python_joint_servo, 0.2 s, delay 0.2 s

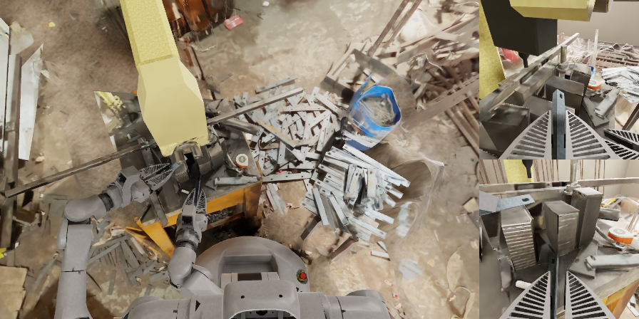R joints -71 25 -54 -82 -8 -15 -61, 416 185 25, 88 -8 -47, -9 -100 0, 20. L joints 79 44 -31 -117 -29 31 -55, 472 281 126, 60 -63 -49, -71 -70 2, 18. Camera 28 34 1241, 39 0 -92, -2 -100 0
right.servo_j([-1.238, 0.438, -0.951, -1.430, -0.132, -0.254, -1.056])
right.gripper.move(0.020)
left.servo_j([1.376, 0.773, -0.534, -2.048, -0.502, 0.541, -0.959])
left.gripper.move(0.018)

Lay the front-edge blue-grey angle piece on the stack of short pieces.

right.servo_j([-1.222, 0.439, -0.937, -1.404, -0.121, -0.231, -1.044])
right.gripper.move(0.021)
left.servo_j([1.154, 0.893, -0.338, -1.840, -0.492, 0.415, -1.084])
left.gripper.move(0.012)
